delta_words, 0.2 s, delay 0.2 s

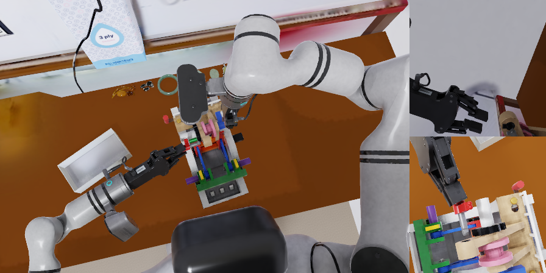R 47 679 233, -5 99 9, -11 -9 99, 24. L -57 713 152, 83 7 55, 8 96 -25, 14. Camera 975, 0 97 25, 100 0 0

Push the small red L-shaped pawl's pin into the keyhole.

R right 0 tipaway 0 open 1 L right 3 up 2 near 2 tipaway 1 close 14
